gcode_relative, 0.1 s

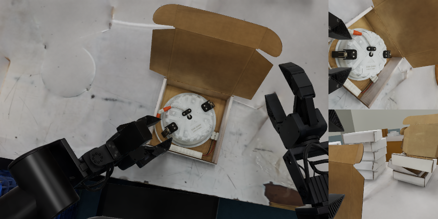R 414 -174 274, 84 41 -35, -35 -9 -93, 103. L 263 39 101, 48 -51 -71, -73 -69 0, 52. Camera 176 14 921, 17 4 -98, 21 -98 0

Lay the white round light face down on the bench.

T2 G91 G1 X1.2 Y-2.4 Z-8.7 A0.0 B0.0 C0.4 S51.4
